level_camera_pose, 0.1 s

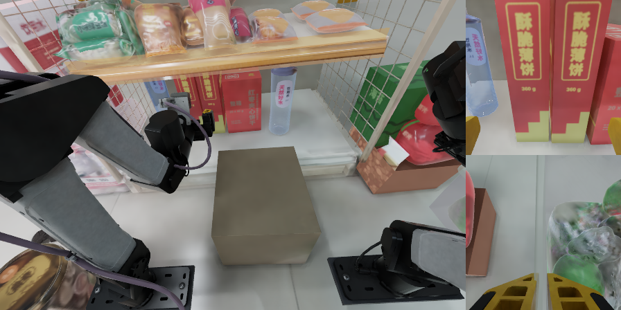R 419 287 224, 72 69 0, 7 -7 -99, 5. L -157 306 491, 1 1 100, 100 1 -1, 94. Camera 481, -7 70 71, 100 9 0
R605572306572569500507493401005 L461576373501501600600501499094

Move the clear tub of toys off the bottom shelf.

R618576295573564477483484403000 L477577372493501600600501507094
